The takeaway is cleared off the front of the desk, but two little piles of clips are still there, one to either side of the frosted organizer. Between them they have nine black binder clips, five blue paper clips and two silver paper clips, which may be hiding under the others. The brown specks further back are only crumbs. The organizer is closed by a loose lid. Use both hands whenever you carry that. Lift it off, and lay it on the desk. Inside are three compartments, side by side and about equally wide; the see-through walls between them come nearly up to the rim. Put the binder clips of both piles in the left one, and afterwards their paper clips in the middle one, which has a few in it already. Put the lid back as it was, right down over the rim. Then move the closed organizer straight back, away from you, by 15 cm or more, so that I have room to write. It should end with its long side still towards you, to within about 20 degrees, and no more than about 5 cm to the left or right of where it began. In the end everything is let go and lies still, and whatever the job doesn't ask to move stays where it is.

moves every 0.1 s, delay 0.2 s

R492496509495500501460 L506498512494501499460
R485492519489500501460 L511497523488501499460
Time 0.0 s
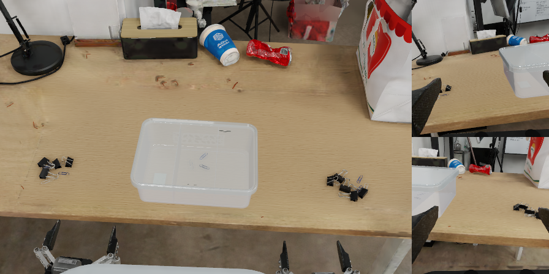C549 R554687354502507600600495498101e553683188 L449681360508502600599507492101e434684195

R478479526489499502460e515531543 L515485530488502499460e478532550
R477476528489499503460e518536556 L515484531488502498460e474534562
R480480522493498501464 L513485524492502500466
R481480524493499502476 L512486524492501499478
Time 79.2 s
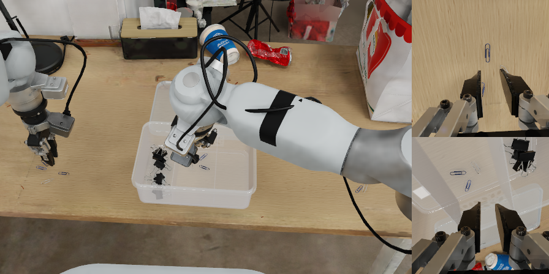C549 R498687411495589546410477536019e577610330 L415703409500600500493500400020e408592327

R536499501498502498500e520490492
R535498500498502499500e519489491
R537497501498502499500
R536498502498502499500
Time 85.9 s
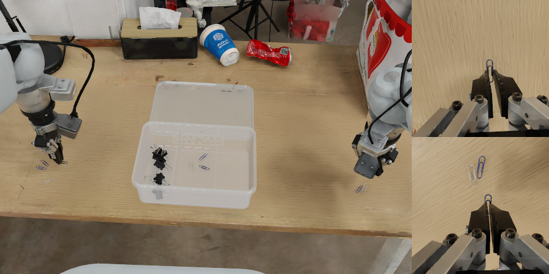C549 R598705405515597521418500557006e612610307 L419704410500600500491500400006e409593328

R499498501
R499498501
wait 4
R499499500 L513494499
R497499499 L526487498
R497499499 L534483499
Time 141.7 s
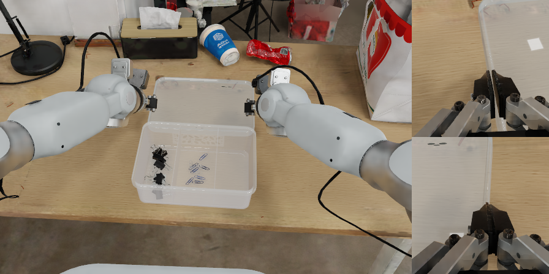C549 R536706456493575566600509501003e580618329 L469706460515575564599492485003e420614335

R499497501 L501495502
R499497501 L501495502
R499498501 L501496502
L501498501
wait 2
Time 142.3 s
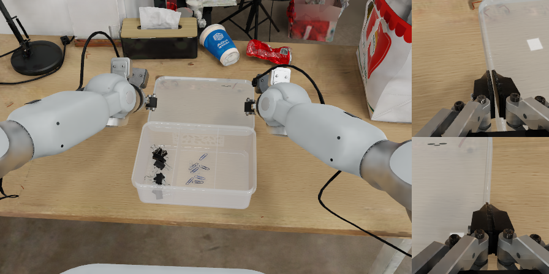C549 R536705457493574567600509501003e580617329 L469706460516575564599492485003e420613335

hold
R499481500 L501480500
R499463500 L501461500
R499448499 L501448499
R499449495 L501448496
R498466481 L500467482e476481487
R497482469e527491487 L499482470e468487483
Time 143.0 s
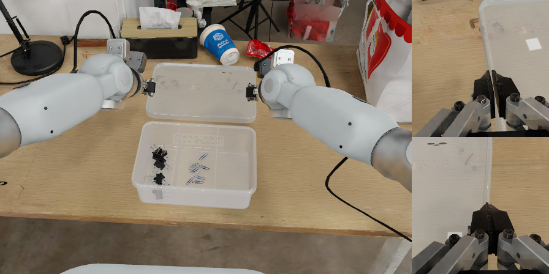C549 R536691456493574566600509501003e583611327 L468691460516575565599492485003e416606333

R497495467e525498488 L500496466
R496498467 L500499466
R497500464 L499501463
R497502465 L499503464
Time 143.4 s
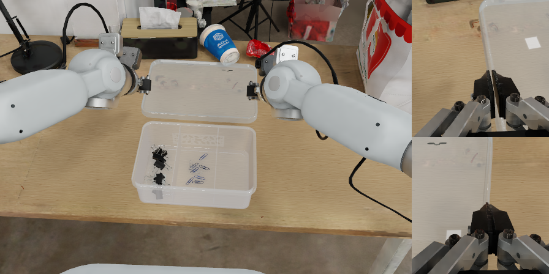C549 R535683446493574567600509501003e592606323 L467683450516574565599492486003e406600328

R497502464 L499503463
R497501462 L499503462
R497501464e519507488 L500504464e477505484
R496501464498500499497e517508490 L499505463e477508483
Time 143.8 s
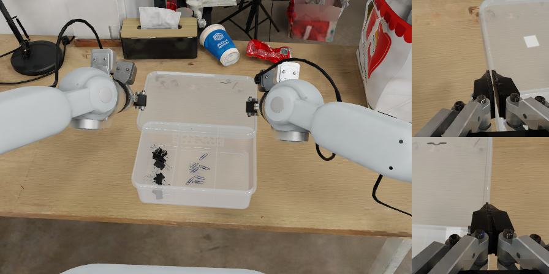C549 R534683433493574567600509500003e600604317 L466683437516574565599492486003e397597322

R496501463497500499497 L499506461498500499499
R496501465 L499506464497501499499
R497499466498499499497 L500505465497501498499
R496500464497499498497 L499507462497500498499
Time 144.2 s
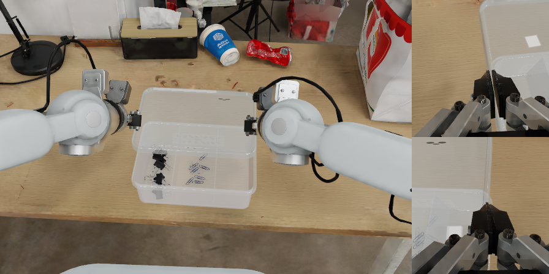C549 R533683419494576565600508500003e606605313 L465683423516575564599491486003e388599315

R496501474 L499507472
R497503478498500499497e506507496 L500508477497501500499e489509490
R498505476498500498497e506508496 L500511475497501499499e488511490
R498511483 L501517481
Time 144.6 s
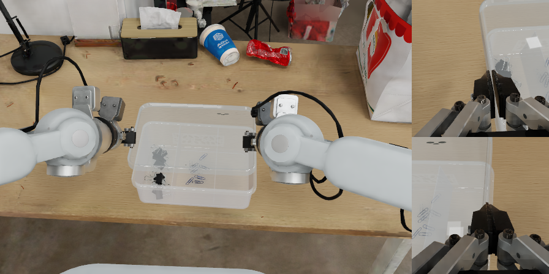C549 R531683408495577563600506500003e609605310 L463684412518576562598488486003e382599310

R498516493 L501520491
R502513494 L504515492
R505507491 L507510489
R507502490 L509505489
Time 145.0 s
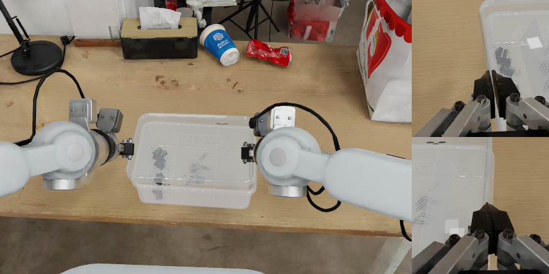C549 R531686403497578562600505500003e610607309 L463688407519577561598487486003e379602308

R507502491 L509505489
R504504494 L507506492
R502506496501500501497 L504507495500501501499
R500509497502500502497e506510496 L502508496501501502499
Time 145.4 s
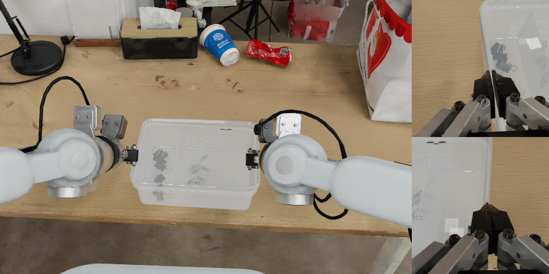C549 R533687400496578562600505500003e612608307 L465689404519577561598487486003e379602309

R500512496502500502497 L502509495501501503499
R499512497501500502497 L502510496501500503499
R499509497 L502509496e500507502
R499509497501499501497 L501509496501501501499e499508501
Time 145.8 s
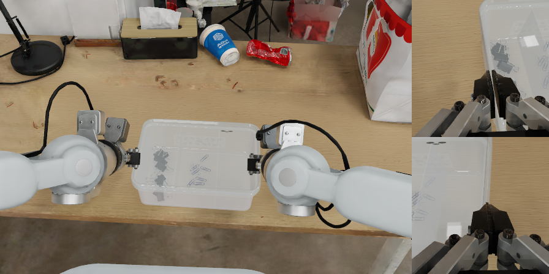C549 R534690400495576565600507500003e614611306 L466690404517575563598489486003e380603309

R499508498 L501508496
R499510497501500501497 L501510495500501501499
R499507498 L501508496
R500506497 L502507496
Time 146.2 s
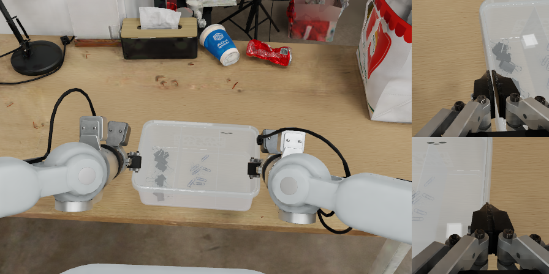C549 R534692400494574566600508500003e615612305 L466692404516574565599491486003e380605310

R500505496 L502506496
R500505496 L502506495
R500505496 L502506496
R500505496 L502506496
R500505497 L502506496
R500505497 L502506496
R499503498499499500523 L501503498499500501524
R499501499499499500523 L501501500499501500524
R498491494499500500518 L502491495499501500519
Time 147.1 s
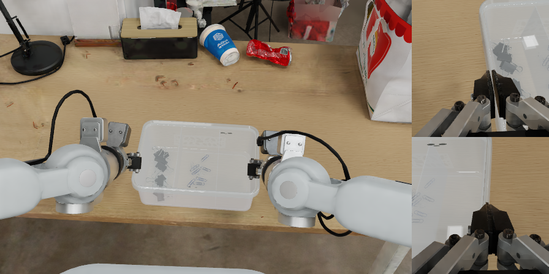C549 R533692400493574567600509500004e615613305 L466692404516574566599492486005e380605310

R498481490499501500506 L498482491499499501505
R493481480500500500488 L503483480500499501488
R490487473501500500487 L507491470501500500487
R491495476500500500491 L507499473500500500491e493506493
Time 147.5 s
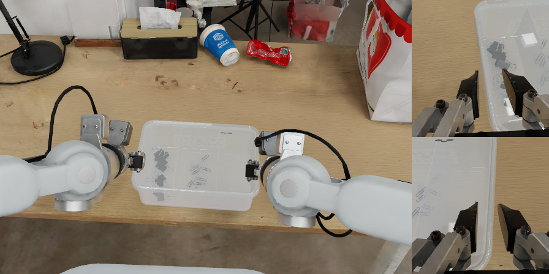C549 R532689396493575566600509500023e615612305 L467688401516575565599492485024e380603309

R491496476e501507499 L506500473e494508494
R490496473e501509500 L507501469
R488499471 L508502468
R488506473 L509510471
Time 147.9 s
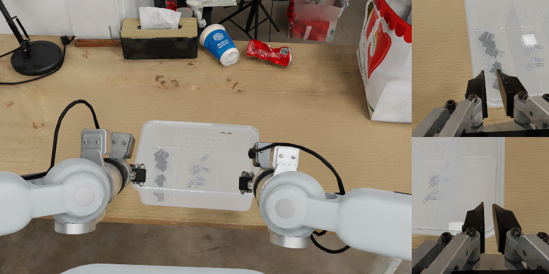C549 R527687386493575566600509500012e616612304 L470686390516574565599492486013e377604307

R487512473 L509518471
R489514477 L507519475
R493522489 L505526486e503517507
R495530499 L503533497e505522510
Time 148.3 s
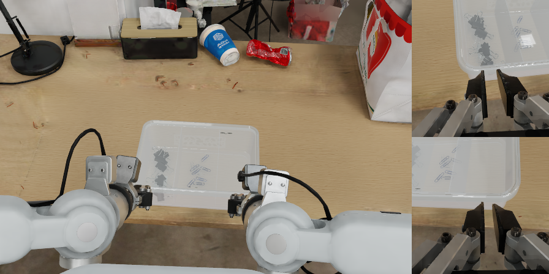C549 R522690375493575566600510500012e614615306 L474689379516574566599491485013e377606307

R498529500 L501532497
R500524507 L500526506
R500522516 L500525514
R503516520 L497518518
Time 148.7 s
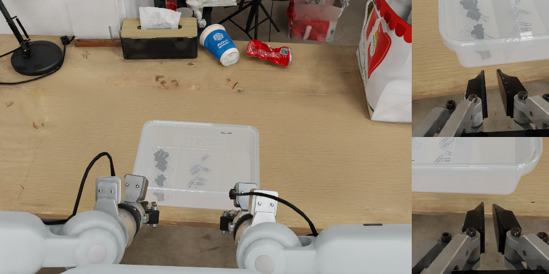C549 R519700374492575566600510501012e611619309 L476699377517574565598491484013e380612310

R504507521 L496510518
R504501523 L496504521
R502499525e497507502 L496503522
R502498532e496508503 L494502528e503507504
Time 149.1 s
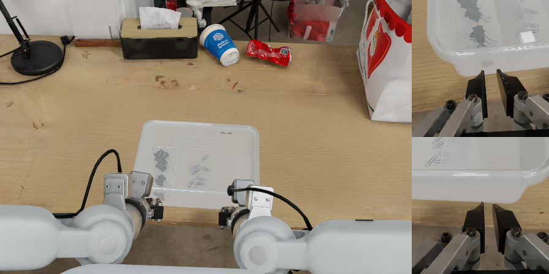C549 R519705380492575566600510501012e609621311 L477704384517574565598491484013e383614314

R501498538 L494502534e504509505
R503497542 L494501537
R504497543 L494501537
R504497530 L494501525
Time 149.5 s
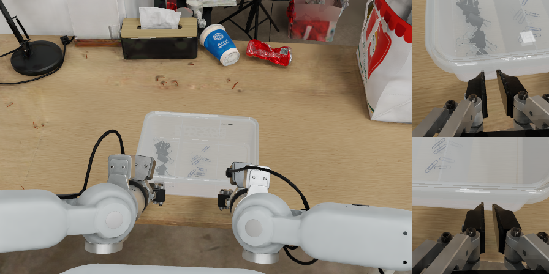C549 R519705392492575565600510502012e607623313 L478704394517574565598491484013e385616316

R504496530e493506504 L494502526
R502497534e491508506 L495503530
R503497529 L494501525e505507505
R503498529 L493501525e505509505
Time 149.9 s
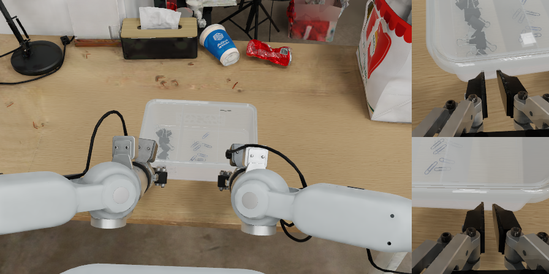C549 R519705404492575565600509502012e604624315 L478704405517574565598491484013e388616319

R502499534 L495503530
R504497528 L494502525
R505497529 L492501525
R502497534 L494503529
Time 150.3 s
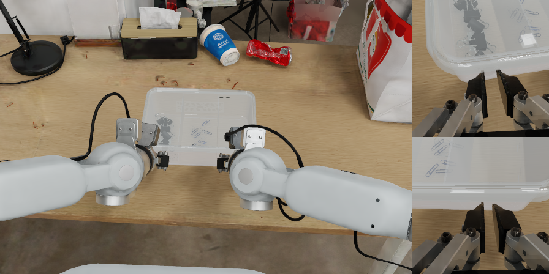C549 R519705414492575566600509501012e600625318 L478704416517574565598491484013e392618322

R504496535e486508507 L493501531
R505496530e489508505 L493502526e509509506
R503499521 L494503518e506509504
R503498516 L495503513
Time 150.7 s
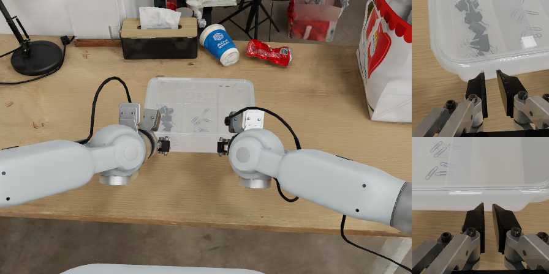C549 R519705425492575566600509502012e596627321 L478704426517574565598491484013e396619324

R504495499501501499538 L495499497500499501538
R505492485501501499538 L496496483500499501538
R503481472500500500528 L498485470499500500528
R503471467500500500509 L500474465500500500509
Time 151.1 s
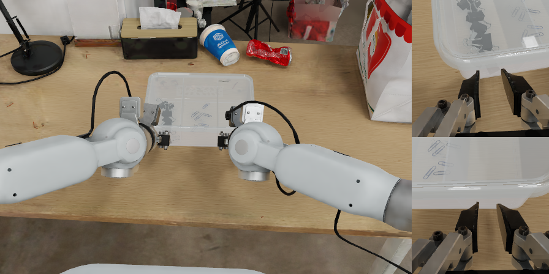C549 R520705427493575566600509501031e595627322 L478704428516574565599492485033e396620325

R501458471e521493487 L501462469
R500453475e517493489 L503458471e483493485
R500469488 L501472485e489499491
R500487498 L501490495
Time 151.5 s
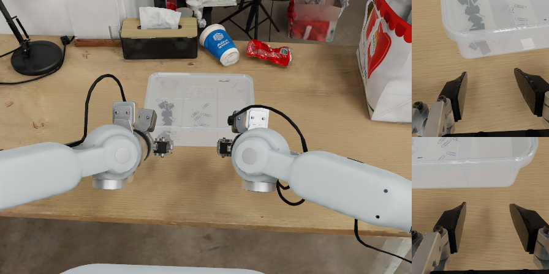C549 R520694415493575565600508501049e601625317 L477693415516575565599492486051e390616320

R503498501 L497503498
R503498501 L496503499
R503498502 L496503499
R504498502 L497502500
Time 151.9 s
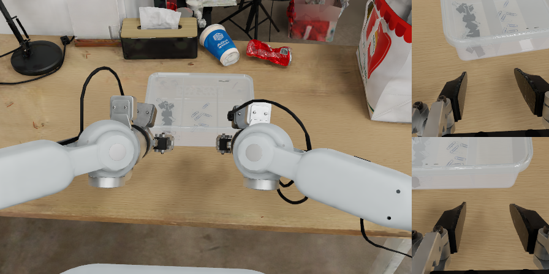C549 R519689413492575566600509501049e603624316 L478688413517574565598491485051e387616318

R503499502 L498502500
R503499501
R501499501
hold
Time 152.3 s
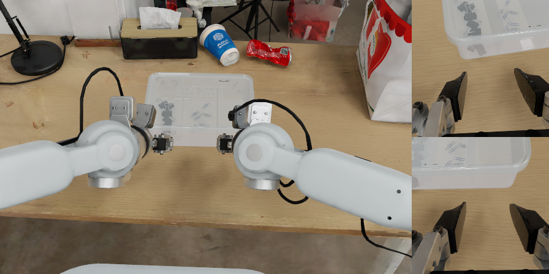C549 R520689413493575566600509501049e603624316 L478688413516574565599492485051e387616318

hold
hold
hold
hold
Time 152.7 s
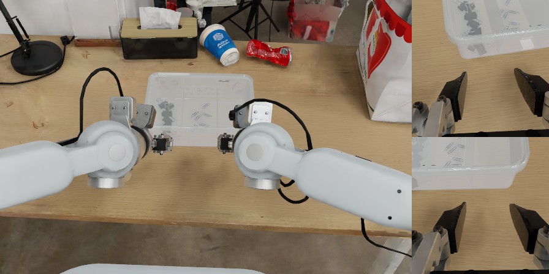C549 R520688413493575566600509501049e603623316 L478688413516574565599492485051e387616318

hold
hold
hold
hold
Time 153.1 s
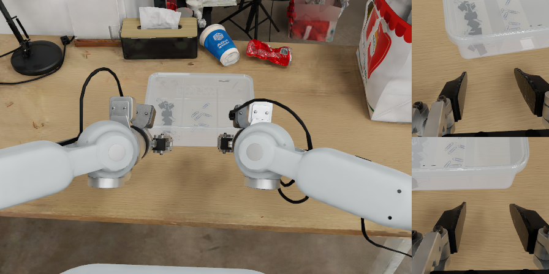C549 R520688413493575566600509501049e603623316 L477688413516574565599492485051e387616318

hold
hold
hold
hold
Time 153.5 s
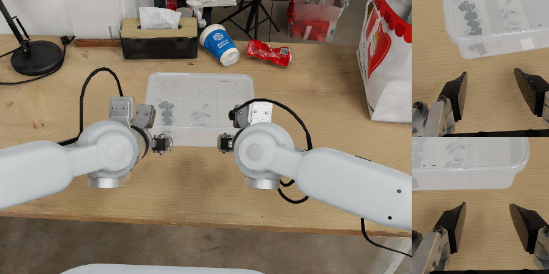C549 R520688413493575566600509501049e603623316 L477688413516574565599492485051e387616318

hold
hold
hold
hold
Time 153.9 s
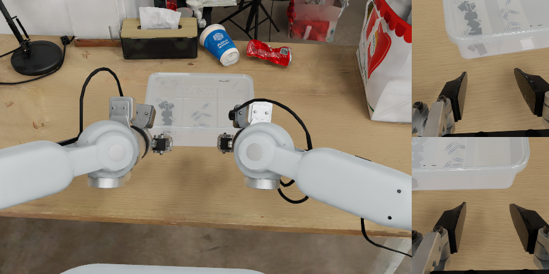C549 R520688413493575566600509501049e603623316 L477688413516574565599492485051e387616318

done
